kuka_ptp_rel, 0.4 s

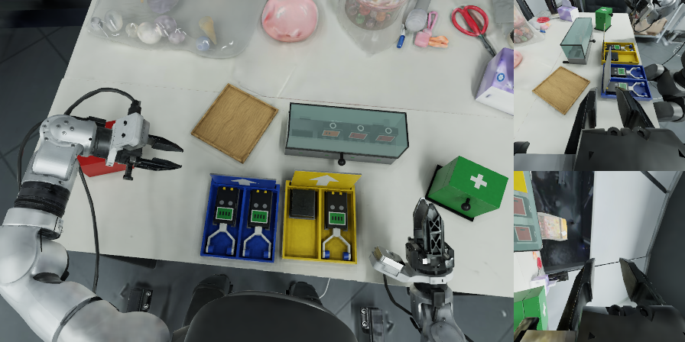R joints 13 -66 23 -20 -40 19 -62, 258 -224 185, 84 25 48, -52 7 85, 34. L joints -46 75 -35 28 -51 -5 -85, 295 190 148, 13 -86 -49, -99 -14 -2, 25. Camera 94 17 692, 34 5 -94, 15 -99 0

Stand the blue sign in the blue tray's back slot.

R: GRIP(34.9)
L: PTP_REL {A1 -0.36, A2 0.32, A3 0.21, A4 0.12, A5 0.41, A6 -0.07, A7 -0.01}
L: GRIP(26.2)
